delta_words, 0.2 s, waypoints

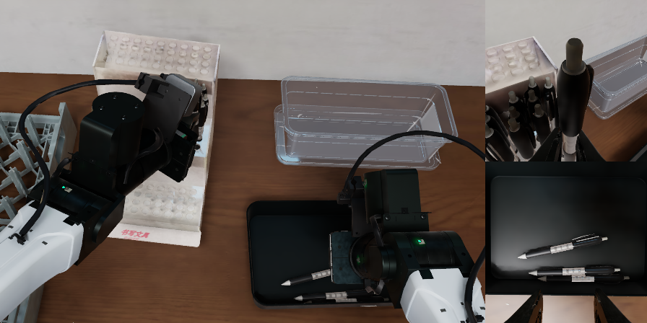R 222 722 312, -2 91 40, 100 -1 7, 32. L -16 616 462, 51 34 79, 84 1 -54, 9. Camera 879, 8 84 54, 100 -9 0

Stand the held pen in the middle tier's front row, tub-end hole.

R left 2 down 5 away 2 tipnear 1 cw 3 tipleft 2 open 1 L right 1 down 2 away 1 close 9
